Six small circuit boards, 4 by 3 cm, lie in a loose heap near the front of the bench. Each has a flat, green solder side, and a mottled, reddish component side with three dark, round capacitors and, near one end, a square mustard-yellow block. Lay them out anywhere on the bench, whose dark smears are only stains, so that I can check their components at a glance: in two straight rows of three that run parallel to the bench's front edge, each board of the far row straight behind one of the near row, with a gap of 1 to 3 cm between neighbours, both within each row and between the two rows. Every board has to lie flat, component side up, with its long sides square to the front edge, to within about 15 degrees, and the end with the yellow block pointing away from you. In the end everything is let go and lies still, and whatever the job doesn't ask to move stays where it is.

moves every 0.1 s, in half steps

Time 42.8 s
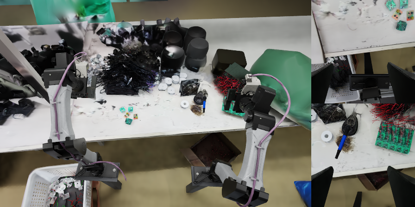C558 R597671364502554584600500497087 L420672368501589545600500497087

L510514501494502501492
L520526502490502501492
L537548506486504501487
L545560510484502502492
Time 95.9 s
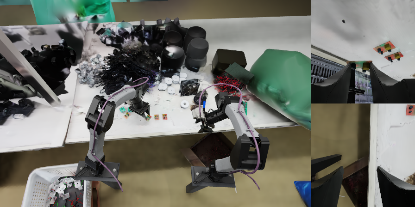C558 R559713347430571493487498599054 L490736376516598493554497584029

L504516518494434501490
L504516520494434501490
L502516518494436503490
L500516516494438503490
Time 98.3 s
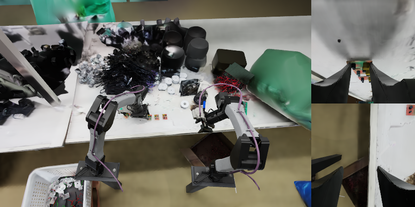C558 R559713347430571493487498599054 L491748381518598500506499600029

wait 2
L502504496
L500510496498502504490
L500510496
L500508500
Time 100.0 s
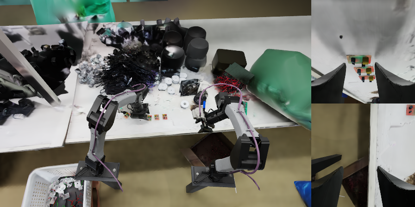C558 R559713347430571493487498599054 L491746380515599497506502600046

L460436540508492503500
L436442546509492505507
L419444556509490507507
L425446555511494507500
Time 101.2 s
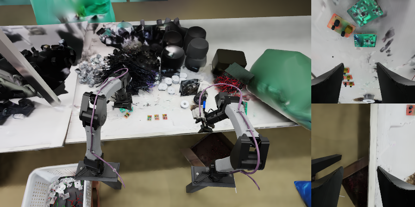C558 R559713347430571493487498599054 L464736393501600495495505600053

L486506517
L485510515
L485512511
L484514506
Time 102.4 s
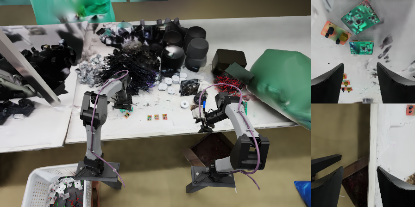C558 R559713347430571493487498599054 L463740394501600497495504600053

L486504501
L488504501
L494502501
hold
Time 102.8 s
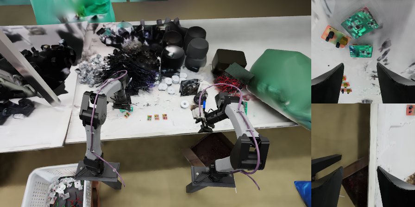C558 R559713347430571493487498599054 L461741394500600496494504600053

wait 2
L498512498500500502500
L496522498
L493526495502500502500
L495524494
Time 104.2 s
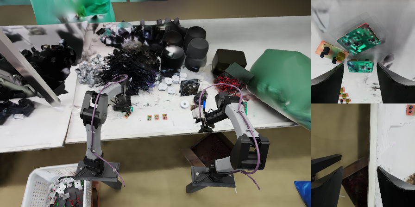C558 R559713347430571493487498599054 L461748394500600498495502600053

hold
hold
hold
L500500500500500502475
L500500500500500502474
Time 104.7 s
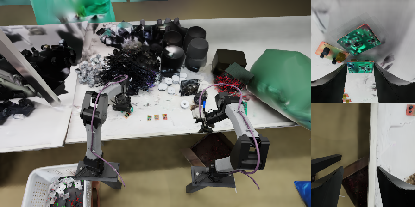C558 R559713347430571493487498599054 L461748394499600498495502600041

L500500500500500500485
L502500500500500500488
L502500500500500500488
L502500500500500500488
L503480510504500500490
L506460518506500499490
L506438520508502497490
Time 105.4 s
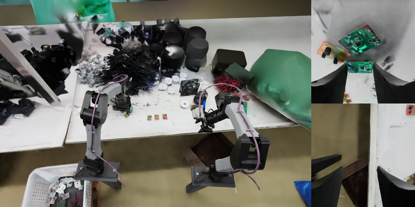C558 R559713347430571493487498599054 L460747393499600497495503600040

L508420523512504495490
L511426515519518488490
L515432505524530482490
L517436488526542477490
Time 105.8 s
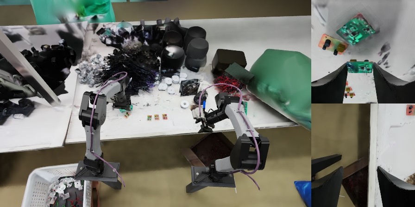C558 R559713347430571493487498599054 L461742394501600502503498600040

L520444474524546474490
L523452468524550474490
L525452465524552476490
L525448469528552475490
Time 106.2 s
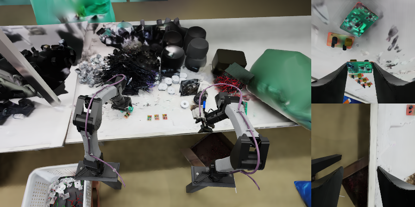C558 R559713347430571493487498599054 L463740389512599510525487596040

L528444473530552475490
L526444475532552477490
L528446475534552477490
L528448475534552479490
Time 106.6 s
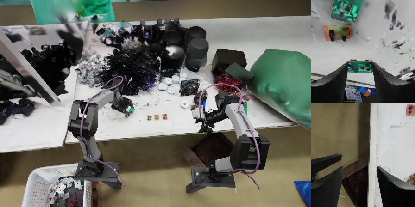C558 R559713347430571493487498599054 L465737386523596518542474587040

L526448475534552479490
L526448477536552480490
L526448477538552482490
L528448477538552482490
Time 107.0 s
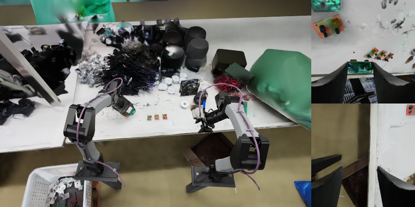C558 R559713347430571493487498599054 L468734383536590526560456567040

L528448477541550484490
L528450477541550484490
L526450475541550484490
L528450477543550486490
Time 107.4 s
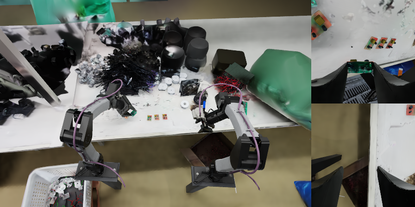C558 R559713347430571493487498599054 L470731380547582532570443544040

L528452477545550486490
L528452477545550488490
L528452477545550488490
L528454477547548489490
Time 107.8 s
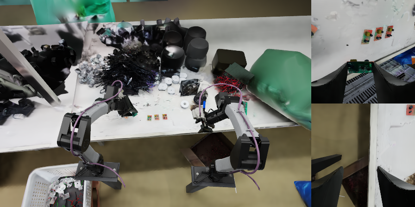C558 R559713347430571493487498599054 L473729379557574537574435516040

L528454477547548489490
L528454477547548489490
L530454477549548489490
L532454477549548491490
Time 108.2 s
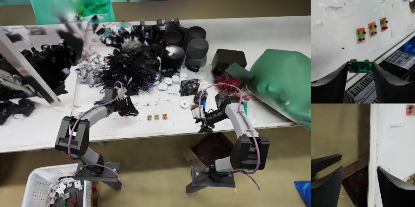C558 R559713347430571493487498599054 L475726377566564540573433488040

L532456475549546491490
L532456477552546493490
L532458475552546493490
R494500503498502504500 L532458475554546493490
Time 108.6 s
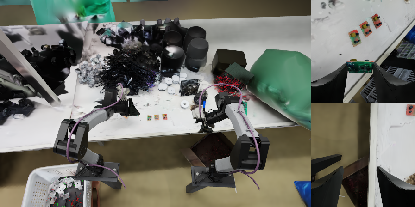C558 R559713347430571493487498599054 L477724376573554541568438460040

R490500503497504506500 L532458475554546493490
R477500510489508515506 L532458473554544495490
R464500518484510522506 L532458475554544495490
R446500527480512526507 L532460475554542495490
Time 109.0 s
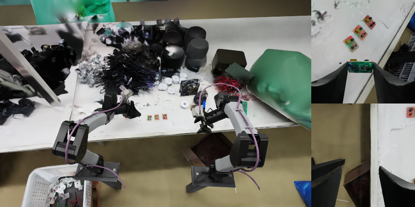C558 R558714348428568491490502599060 L480723375579546540560449439040

R433494537483514530500 L530462477556542495490
R421488538481514532505 L530462475556542495490
R417484538479514532500 L530462475556542495490
R417484538477514532500 L530464475556540495490
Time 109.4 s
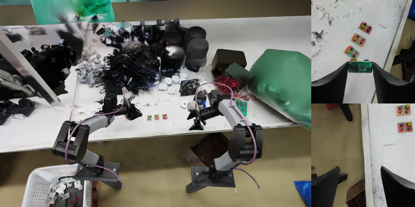C558 R547716355418557492496509600066 L483720375586534538547470417040

R417482538475514533500 L530468475554540497490
R417480536473514533500 L530472475554538497490
R417480534471514533500 L530476477554538497490
R416480528469512533500 L528482477552538497490
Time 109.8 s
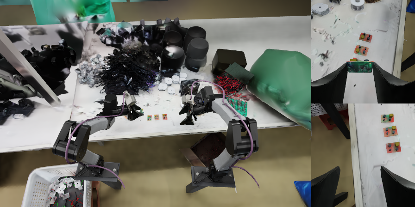C558 R537716362411546495500512599066 L485717375591524534537492407040

R420484520463512534500 L528488477550536499490
R421494510457510532500 L528486477552536499490
R424500501451510529500 L528486477552534499490
R426504499444508527500 L526488479554534499490
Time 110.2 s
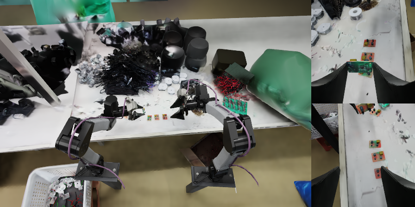C558 R523713372404527500504513599066 L488716375595515527524521405040

R429506497442508526500 L526490479552534497490
R452512483443504516500 L522492478538528498490
R458518478441504512500 L520492476534526499490
R457514492455504512500 L520488480534524499490
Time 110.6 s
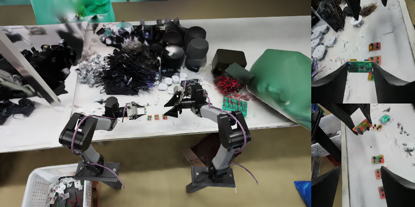C558 R515712375401515501505526596066 L490716375597510521515540410040

R455514496459502512500 L520488482534524497490
R469520489460502506500 L518490480524520498490
R475518490464502505500 L518490480524520498490
R476514496473504509500 L518490480526520497490
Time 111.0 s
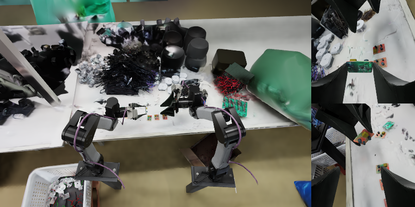C558 R511712376400508501503536593066 L491716375598507517511552415040

R474516499475504508500 L516492482526520497490
R476522496472506505500 L516492482524520498490
R478520498474506503500 L514490483520518498490
R478514502478506504500 L517488484526520497490
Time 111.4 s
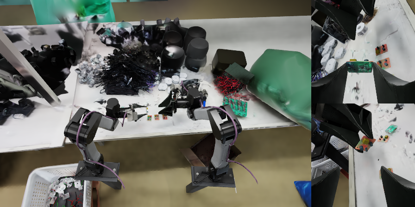C558 R508712376400503501502542591066 L492717375599506514508560420040

R476514504482506506500 L521486486536522497490
R476514504482506506500 L521486488536522497490
R482514502484506504500 L519486488526518497490
R486510501486504501500 L515480489518514498490
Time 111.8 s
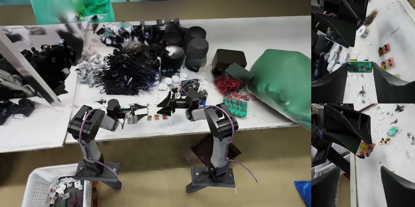C558 R506713377400500502502547588066 L493718375599504510504569428040

R490510501492504501500 L515478490514512497490
R490510501494504501500 L513478491512512497490
R490510501 L513478491510512497490
R490510501 L513480491508512497490
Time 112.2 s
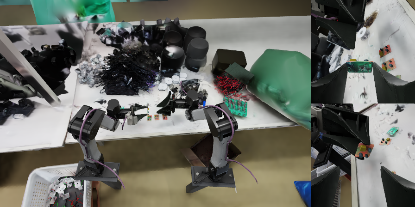C558 R506713377400500503502548587066 L493717375600503508503571429040

R492510501 L512480495508510497490
R496506500 L508484497506506497490
R498504500 L504490498
L502494500
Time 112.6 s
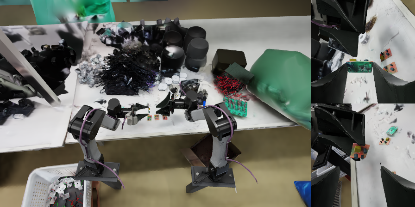C558 R505714377400500504504550587066 L495715374600502504501573431040

L500496502
L500496502
hold
R494500499 L502498504512502499490
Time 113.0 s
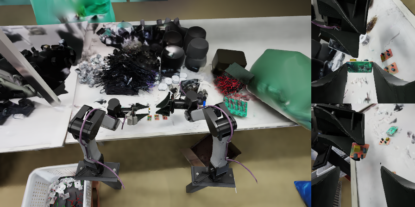C558 R505714377400500504504550587066 L495715374600502504501573432040

R488500499 L507498505526508497490
R488500501 L509504505526508497490
R488498503 L506512501526510499490
R491496507 L506512499526510499490
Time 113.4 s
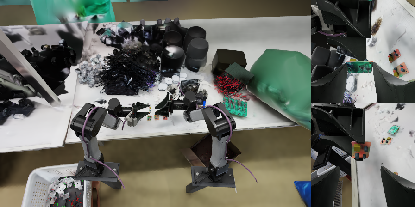C558 R503715376400501504503551586066 L496714375600499500500583444040

R493494507 L504508500520508500490
R495492507 L500510500512504501490
R497490508 L500508500
R497490508 L498510500
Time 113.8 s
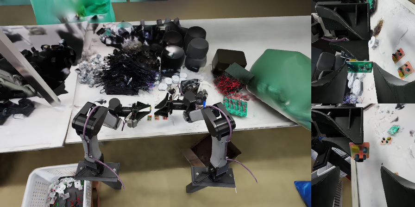C558 R503715376400501504504551586066 L497714375600499497499587450040

R497490508 L498510500
R497490506 L498510500
R497490506 L498510500
R498494504 L498508500
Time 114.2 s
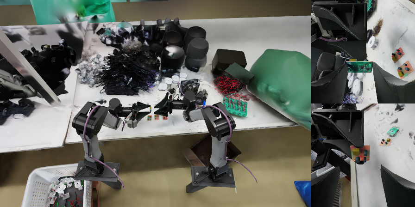C558 R502715377400500504504550587066 L497714375600499497499587451040

R498496502 L498504500
hold
hold
R488498501502502504500
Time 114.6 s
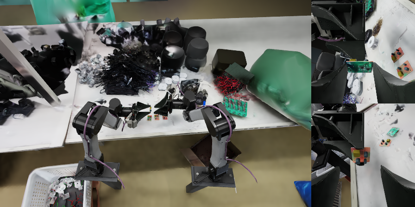C558 R502714377400500504504550587066 L497715375600500497499587451040

R478498502505504506500
R474500503503504508500
R478502504501506506500
R482502506498504504500
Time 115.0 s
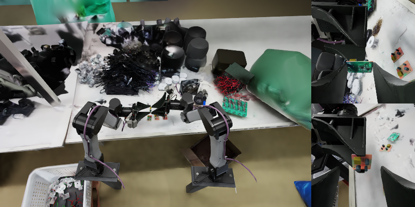C558 R498714377400497505503547588066 L497715375600500497499587451040

R484500506
R486498505
R488498505
R490498503
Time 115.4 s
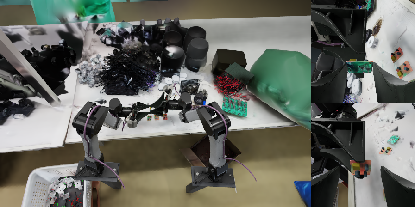C558 R496714377400496505503547588066 L497715375600500497499587450040

R490500503
R492502503
R496502502
R498504502
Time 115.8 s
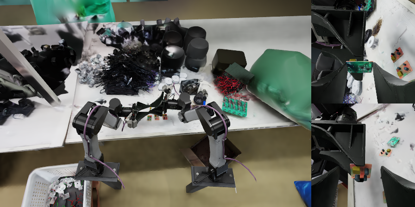C558 R495713378400496506503547588066 L497715375600500497499587450040

hold
R500504500
R500504500
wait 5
R500500500500500500460
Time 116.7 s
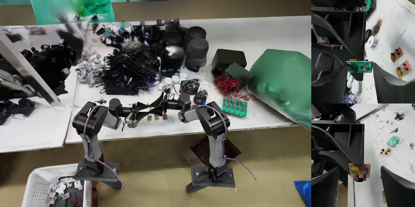C558 R495714378400496506503548588058 L497715375600500497499587450040

R500500500500500500460
R500500500500500500462
R500500500500500500481
R500500500500500500482
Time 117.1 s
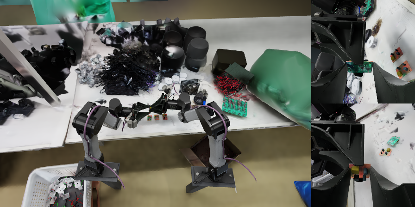C558 R495714378400496506503548588030 L497715375600500497499587450040

R500500500500500500482
L500500500500500500515
L500500500500500500515
L500500500500500500511
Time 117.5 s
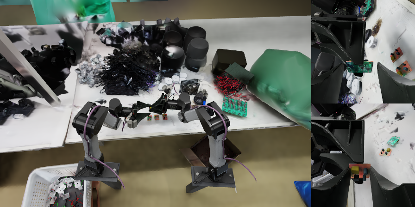C558 R495714378400496506503548588030 L497715375600500497499587450054

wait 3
R508500499 L490500501
R516502498 L480498502
R524504498497504494490 L466498501498500504500
R530506495493506489490 L456498502499498506500
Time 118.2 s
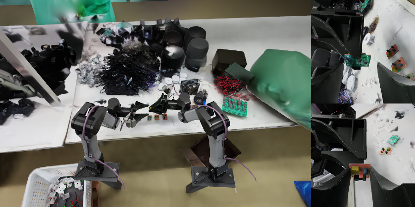C558 R495716377400499506505551586030 L493717375600502498497583445054

R533510491488512477490 L460494502504496520500
R534494497495518470490 L468498503505494532500
R534484503503520468490 L474472521534496535493
R533488505507522467490 L475460555554494537493
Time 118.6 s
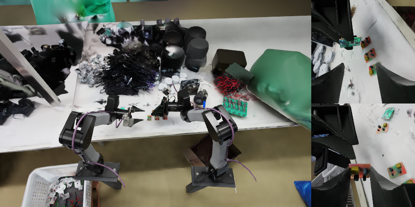C558 R499721375403520512522563574030 L487722370598522498483567427049

R533496509507522465490 L470478559546492542493
R531498511504522463490 L467492555536490545500
R525494512504518463490 L465494556529490547500
R519484514505518465490 L463496554521488548500
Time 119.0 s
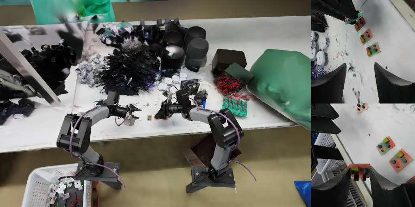C558 R504727373411543517543564564030 L482724372591542502471565430045

R519482514505518465490 L465498552517488551500
R521484514503518466490 L464500546513488551500
R521486514501518464490 L466502543509488551500
R521488514499518464490 L466504541507488550500
